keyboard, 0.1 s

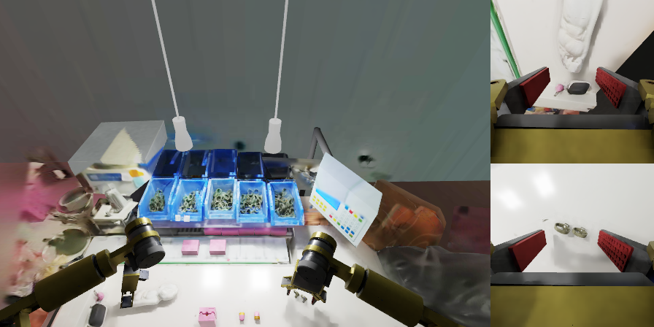R 190 874 305, 0 100 0, 94 0 -34, 76. L -390 826 300, -36 93 -9, 26 1 -97, 69. Base. Camera 905, 0 66 75, 100 0 0

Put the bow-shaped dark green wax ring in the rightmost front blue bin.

R> a1 f5 w1 x8 L> a1 r17
